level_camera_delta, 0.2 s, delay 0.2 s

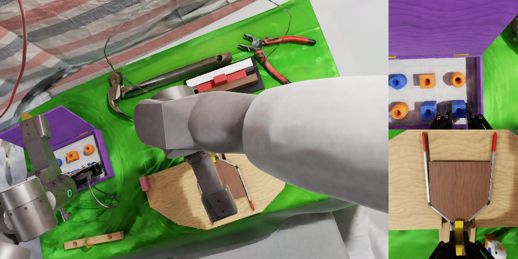R -121 670 62, -2 100 -5, -94 -3 -33, 11. L -400 691 25, -10 95 29, 94 0 34, 19. Camera 713, -22 96 15, 98 22 0

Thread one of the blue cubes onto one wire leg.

R500489500500500500489 L500500500500500500481
